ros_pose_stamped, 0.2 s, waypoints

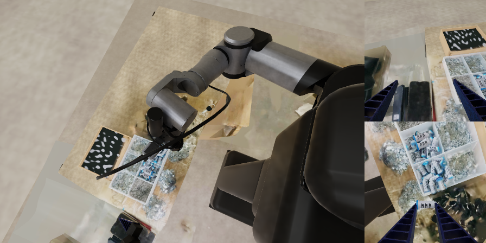R 376 -9 96, 6 27 -96, 95 -31 -3, 34. L 412 326 158, 80 -11 -59, -13 -99 1, 103. Camera 272 68 761, 12 -27 -96, -93 -38 -1
right_pose: {position: {x: 0.3755, y: -0.0094, z: 0.0955}, orientation: {x: -0.804, y: -0.579, z: -0.102, w: 0.094}}
right_gripper: {position: 0.0344}
left_pose: {position: {x: 0.4120, y: 0.3259, z: 0.1579}, orientation: {x: 0.891, y: -0.055, z: 0.450, w: 0.035}}
left_gripper: {position: 0.1034}

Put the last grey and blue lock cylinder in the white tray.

right_pose: {position: {x: 0.3995, y: 0.0556, z: 0.0935}, orientation: {x: -0.740, y: -0.652, z: -0.116, w: 0.112}}
right_gripper: {position: 0.0218}
left_pose: {position: {x: 0.4120, y: 0.3258, z: 0.1580}, orientation: {x: 0.891, y: -0.055, z: 0.450, w: 0.035}}
